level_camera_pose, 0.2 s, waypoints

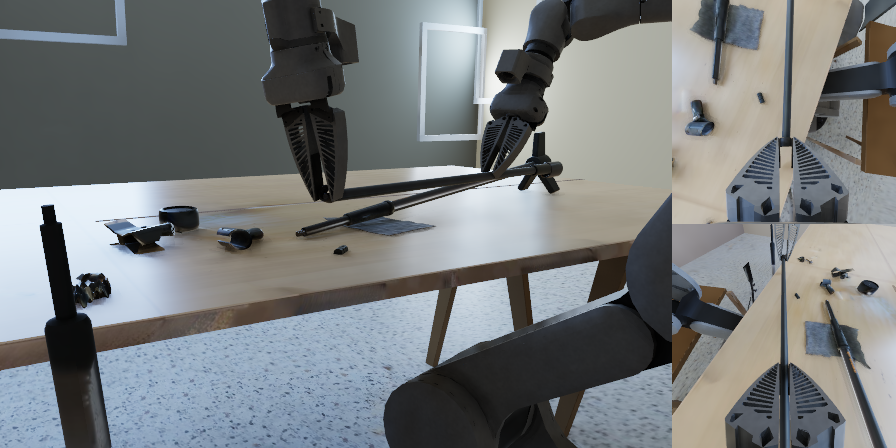R 284 98 1108, -42 81 -41, -74 -4 67, 14. L -12 95 779, 18 98 7, 77 -9 -63, 21. Camera 206, 0 18 98, 100 0 0
R571525527458581459426496567014 L497524445518598507577491437021

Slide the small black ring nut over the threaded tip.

R571525527458581459426495567000 L499524447518598507577491436000
